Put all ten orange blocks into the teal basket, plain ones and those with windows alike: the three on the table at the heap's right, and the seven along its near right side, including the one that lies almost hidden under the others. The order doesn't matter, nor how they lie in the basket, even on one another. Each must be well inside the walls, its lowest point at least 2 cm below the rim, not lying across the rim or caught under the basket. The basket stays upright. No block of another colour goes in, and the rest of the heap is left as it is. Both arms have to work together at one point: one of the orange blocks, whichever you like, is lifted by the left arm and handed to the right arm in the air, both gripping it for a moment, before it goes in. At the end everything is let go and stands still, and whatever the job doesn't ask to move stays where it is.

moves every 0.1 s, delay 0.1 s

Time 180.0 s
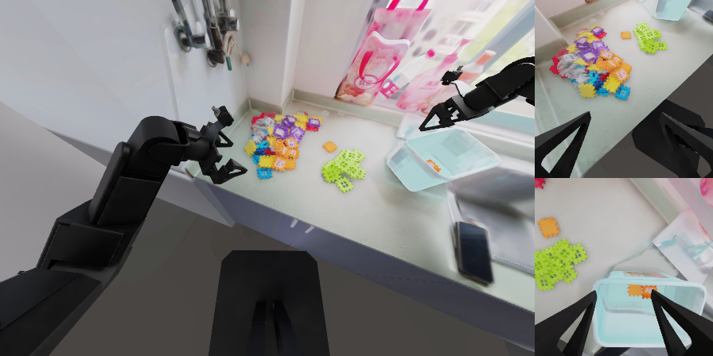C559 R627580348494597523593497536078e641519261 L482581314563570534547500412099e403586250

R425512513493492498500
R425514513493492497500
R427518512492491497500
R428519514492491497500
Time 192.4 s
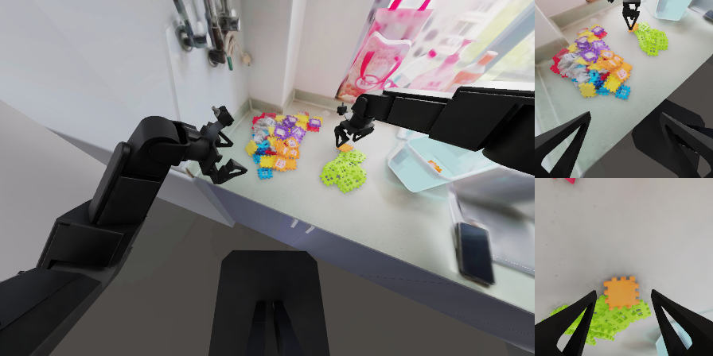C559 R583616359502600497593499538078e610530298 L482581314563570534547500412099e402586250

R500517494
R499514494
R499512493
R499511493498500500495
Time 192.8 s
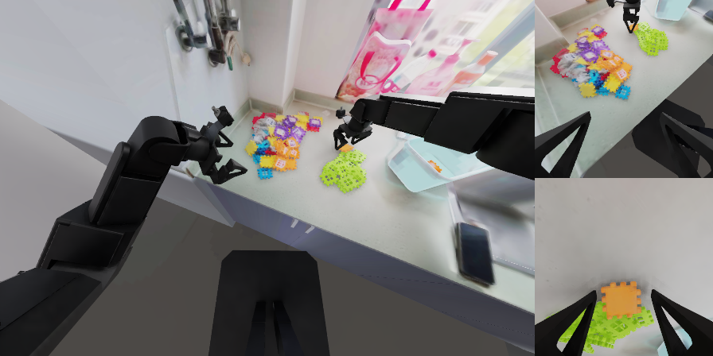C559 R582618360502600497593499538078e609532298 L482581314563570534547500412099e402586250

R500510493498500500495
R500510493498500500490
R500510493498500500490
R500510493498500500490
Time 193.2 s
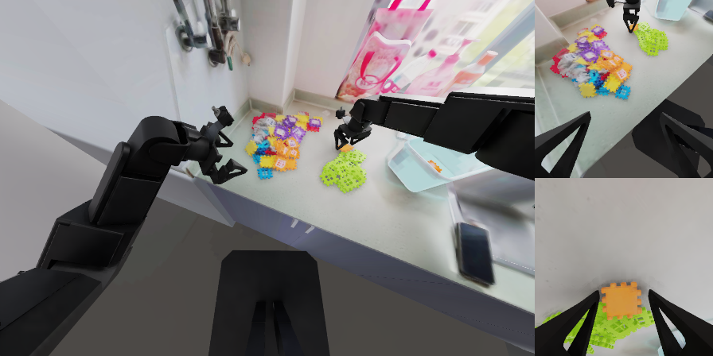C559 R582618359502600497593499538064e609532298 L482581314563570534547500412099e402586250

R500508495498500500490
R500504497499500500490
R501504498499501499490
R502504498500501499492
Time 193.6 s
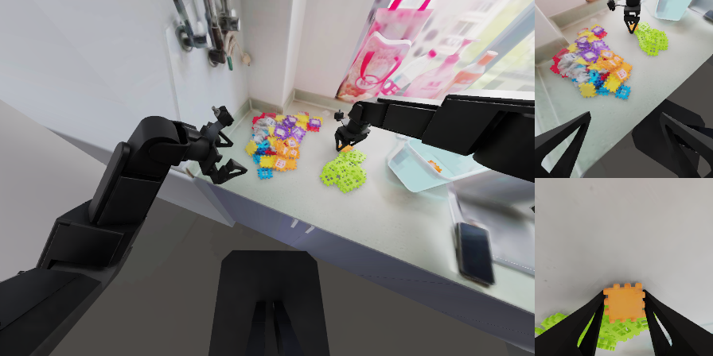C559 R581619358502600495592500539051e609533298 L482581314563570534547500412099e402586251

R502504498
R503504498
R503504498
R503504498
R503504498500500500507
R503504498
R503504498500500500505
R503504498
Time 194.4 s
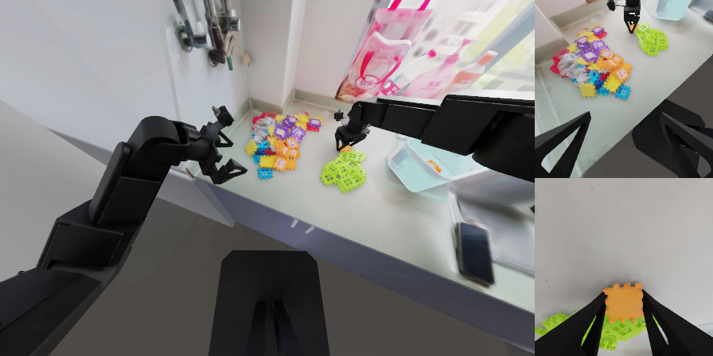C559 R581619358502600495592500539048e609533298 L482581314563570534547500412099e402586251

R503504498
R502504498
R502504498
R502504498
R502504498
R502504498
R502504498
R502504498
R502504498
R502504498
R502504498
R502504498
R502504498
R502504498
R502504498
R502504498
R504500499
R505495500
R507488501
R508480503
R509465505
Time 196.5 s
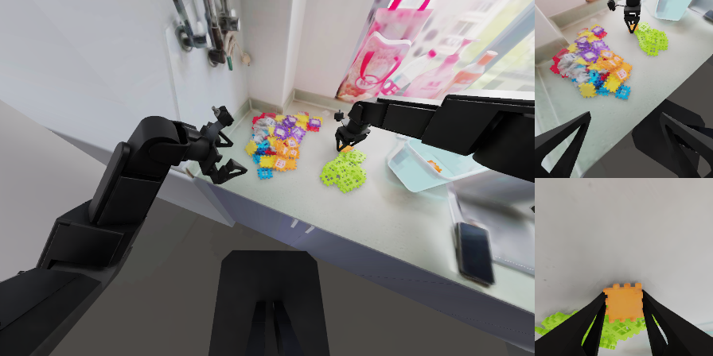C559 R583619357503600493593500538048e610531298 L482581314563570534547500412099e402586250

R506451507
R512433505507500503500
R522426499511501504500
R540431488513502506500
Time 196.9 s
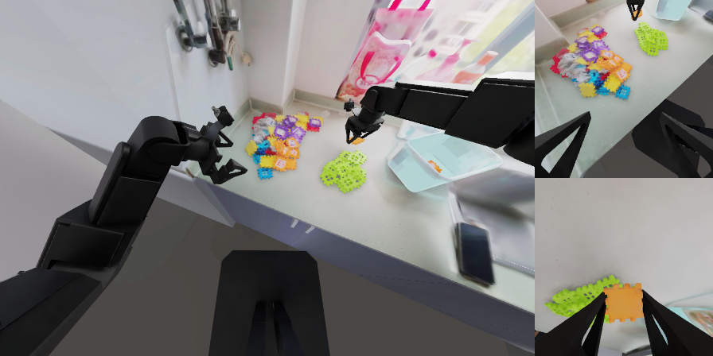C559 R589601357503600497593498536048e619523290 L482581314563570534547500412099e402586250

R548440483514502506500
R556458476514503505500
R558468475514502505500
R562475474513502505500
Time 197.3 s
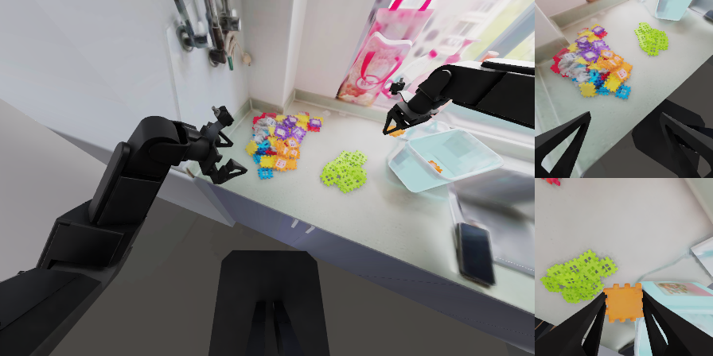C559 R612587347496599514595500532048e636515270 L482581314563570534547500412099e403586250

R566479475513503504500
R567489475513504504500
R570498475514505504500
R551530481510506502500
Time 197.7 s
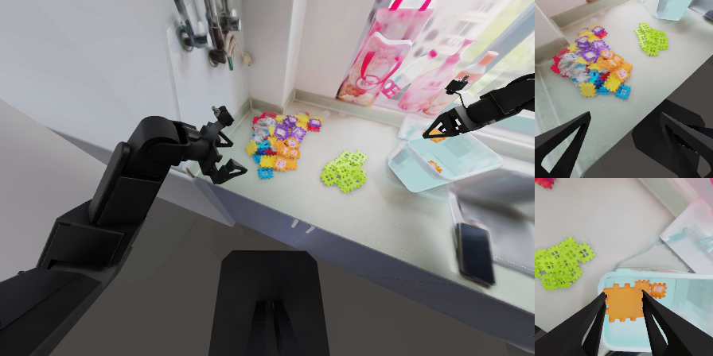C559 R633583340489595531595501532048e644513253 L482581314563570534547500412099e403586251

R530555490508507501500
R504562495
R497555496e495524518
R497532505e496520514
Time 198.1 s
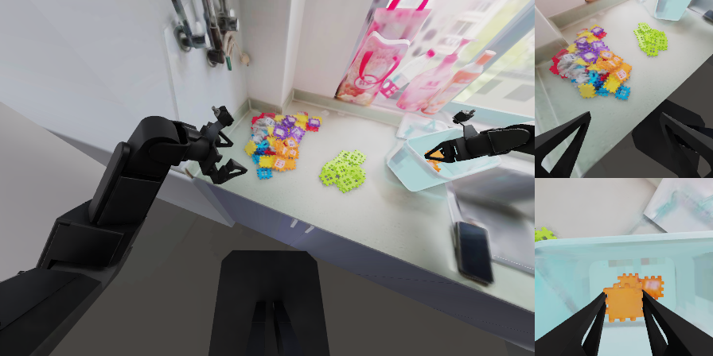C559 R644606334491592539597499526048e645517250 L482581314563570534547500412099e403586250

R498519507
R500504507502500501519
R500496507502500500519
R499495506502500500512
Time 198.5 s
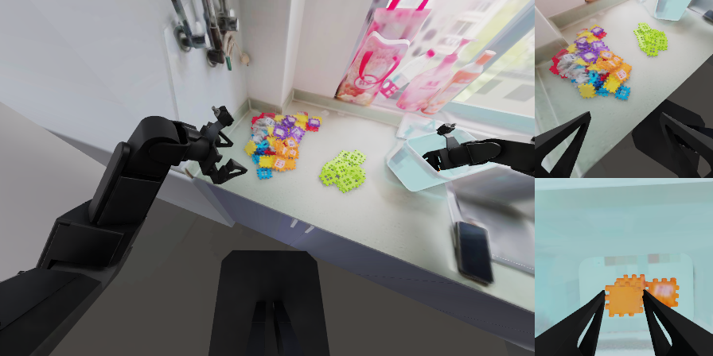C559 R644611334490591539597500526064e644522253 L482581314563570534547500412099e403586250

R497496506
R497496506
R497496505
R497496505
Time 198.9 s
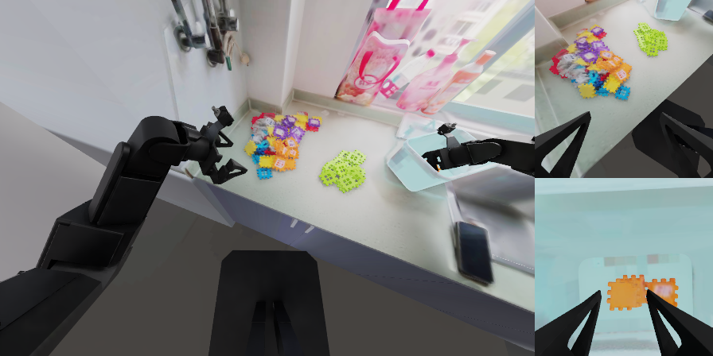C559 R644611335490591540597499526065e644522253 L482581314563570534547500412099e403586250

R497497504
R497498503
R497499503
R498499502
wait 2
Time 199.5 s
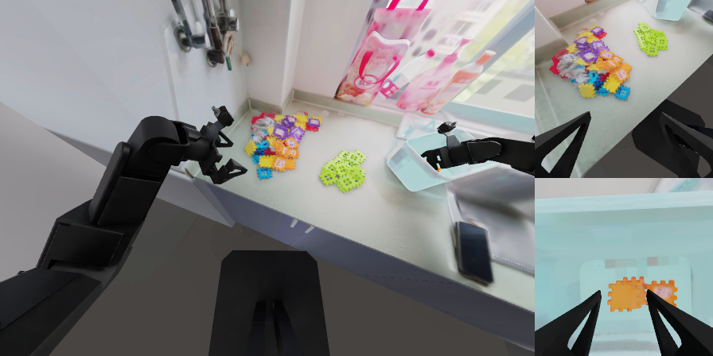C559 R644610335490591540597499526065e644521253 L482581314563570534547500412099e403586250

hold
R499490500
R500479500
R499454502501500501500
R504435501501502501500
R494430502501507501514
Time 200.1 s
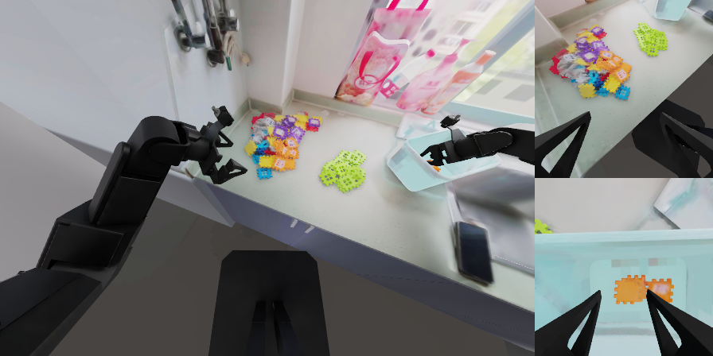C559 R642598335490593536597501526065e645518250 L482581314563570534547500412099e403586250

R479437501499509501514
R445465499498505502508
R426487500498505502500
R415504495495502503500
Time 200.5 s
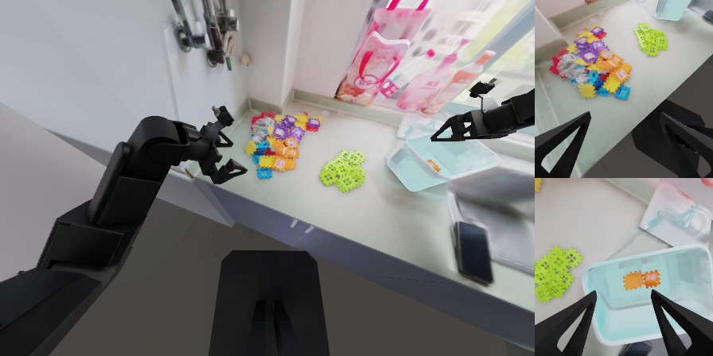C559 R635582336497593536600500509078e646514246 L482581314563570534547500412099e403586250

R409507498496500503500e492520530
R412509497495501503500e488524537
R415512495495502503500
R419514495495503502500
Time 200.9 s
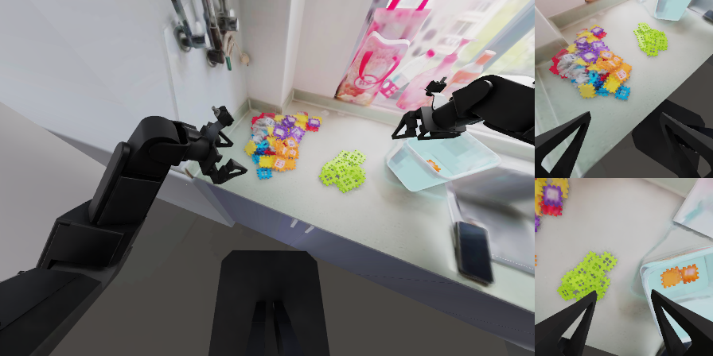C559 R601583337498595530600503496078e640521261 L482581314563570534547500412099e403586250

R419514495495502502500
R421518493494503501500
R423518494494503501500e456530555
R423518494494503501500e449530552
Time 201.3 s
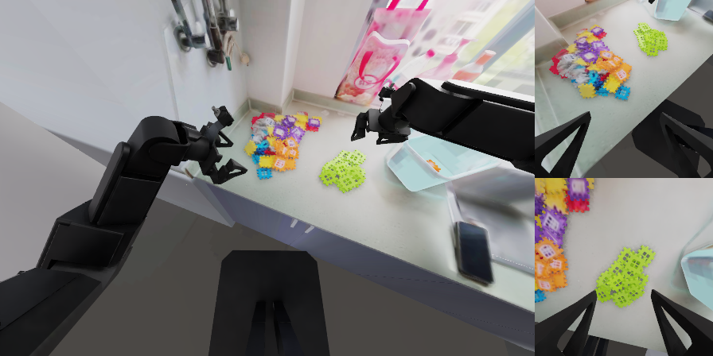C559 R571587337500597525599503486078e626529282 L482581314563570534547500412099e403586250

R424522493494505502500
R427520496494505501500
R431522497494506500500
R435541499493506500500
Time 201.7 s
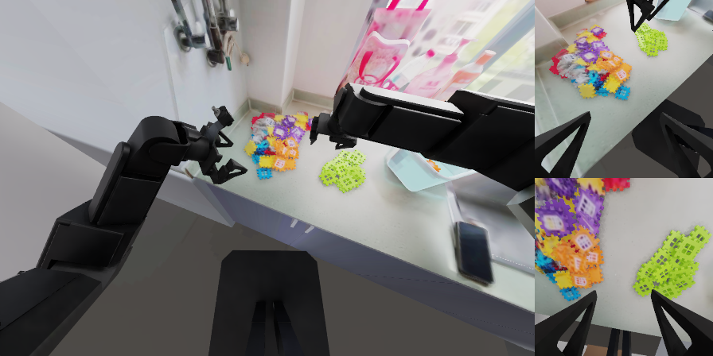C559 R544591336498598520598506479078e607539298 L482581314563570534547500412099e402586250

R463537497495505499500
R493520490493505498500 L498501499496499501500
R512484500498504498500 L498492499497499501500
R510481508501503499500 L502487502e501490496
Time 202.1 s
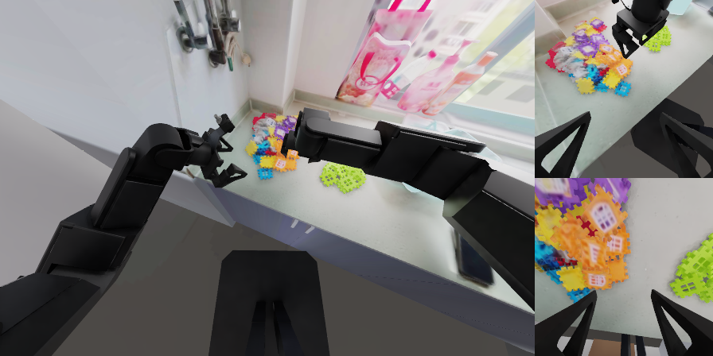C559 R528601333498599514597505477078e590553302 L482584314562571533547499412099e403586248

R510486504501503498500 L502493500e500491497
R482512500496505499500e476508500 L500494499e501492488
R480512500497504499500e475507500 L499493499e501490490
R484510493495503500500e481504498 L501492501e500490490
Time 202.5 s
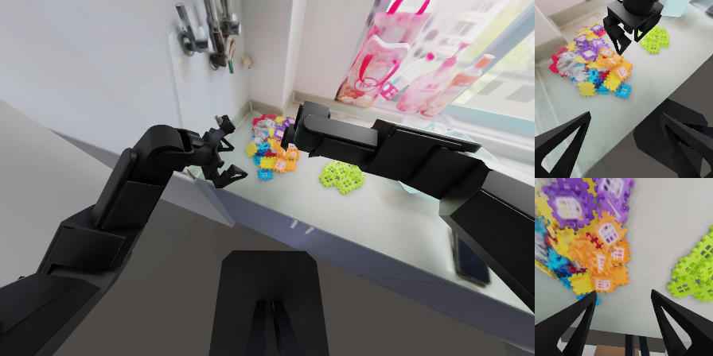C560 R524605336500599517596505472078e586556301 L480586314563570533545502411099e400588248

R503495496498502499500e499491498 L499495501e498488491
R510490503500502498500e504486499 L499496500e498487491
R509489502e504485499 L499496500e498487493
R509491502 L500497499e498487492
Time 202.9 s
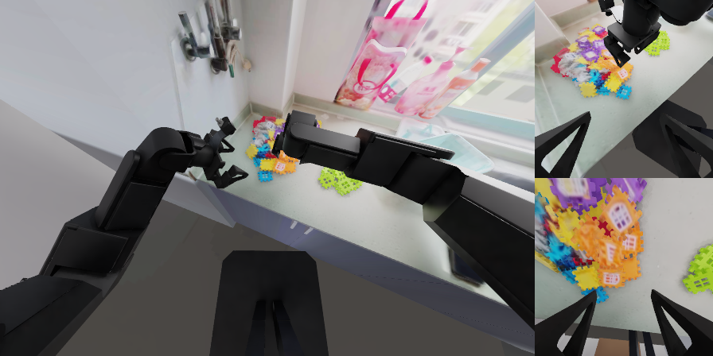C560 R520609335499599514596505472078e580560301 L480588316564569533545502411099e400589250

R509489501499502498500e504486498 L499498499e499486493
R509485501e505482501 L499496499e498486497
R493501501498504499500e486497498 L499495499e499487494
R492502500498503499500e486498498 L498496499
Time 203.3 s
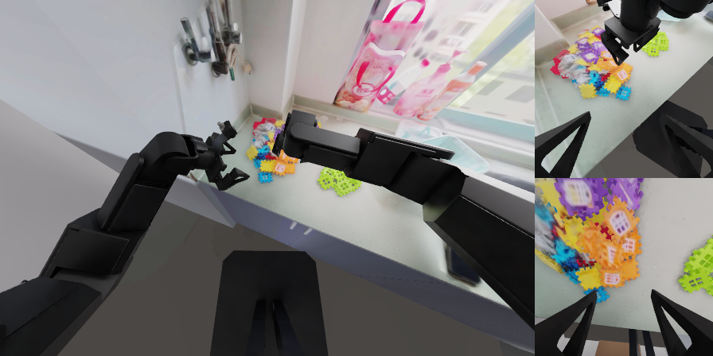C559 R521608337500599515596505471078e581559302 L482589316564569534546502411099e402587248

R493497497497502500500 L498498499
R486503498497503499500
R490500501498503499500
R492507498497502500500 L498500499
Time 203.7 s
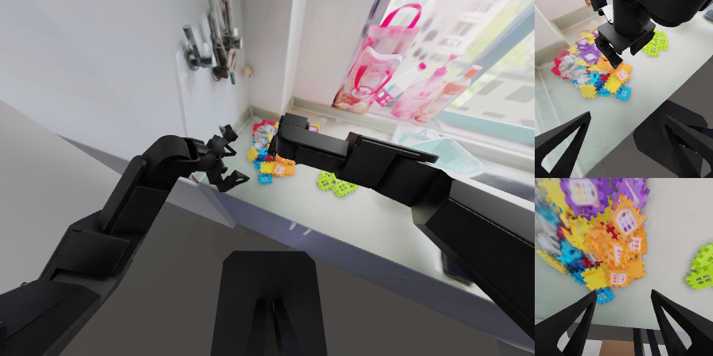C559 R515612335500599514595504469078e575563300 L480592314564569534545502411099e400588245

R503510500
R507517501
R506522498498502498500
R504516497e500502498 L499502500
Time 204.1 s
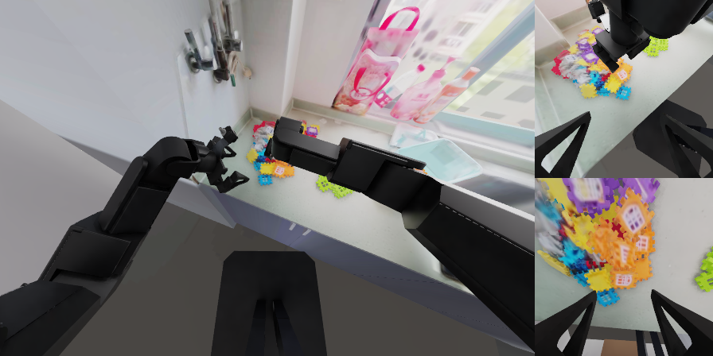C559 R514613338500599513595504468078e573563300 L480589316563570534546501411099e400584247

R501507498e500497502
R503500500
R502499502
R502499501
